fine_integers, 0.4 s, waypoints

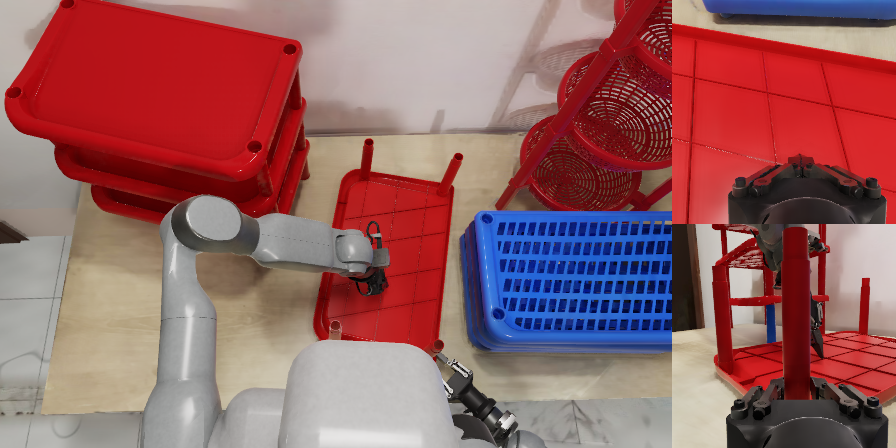R 216 -234 60, 69 71 -10, 72 -70 0, 29. L 393 -139 36, 3 -40 -92, -100 -9 0, 0. Camera 35 -9 1326, 38 1 -93, 4 -100 1
21607,-23406,5990,-18524,-7840,-16737,2945,39263,-13902,3588,20870,-19084,4344,0

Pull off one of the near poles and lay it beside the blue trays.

21588,-23408,7750,-18526,-7838,-16735,0,39200,-13598,3174,20933,-19159,4300,51
